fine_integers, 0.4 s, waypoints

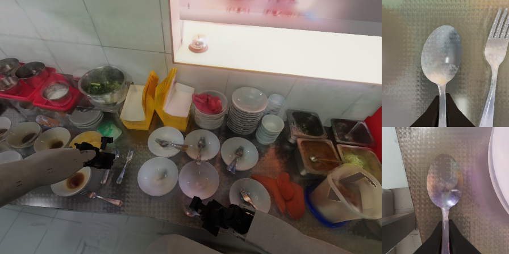R 297 89 33, 3 52 -86, 100 -9 -2, 8. L 359 555 31, 29 3 -96, 21 -98 3, 8. Base. Head 21 53. Camera 132 78 834, 56 21 -80, 36 -93 1
29718,8859,3259,-20063,-18232,-5416,764,35933,55507,3100,30893,3390,4569,750,0,0,0,3606,9316

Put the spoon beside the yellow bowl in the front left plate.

32387,8684,10522,-21500,-17413,-5591,0,36748,56031,9694,31249,3394,4668,0,-8,-2,-1,3605,9315
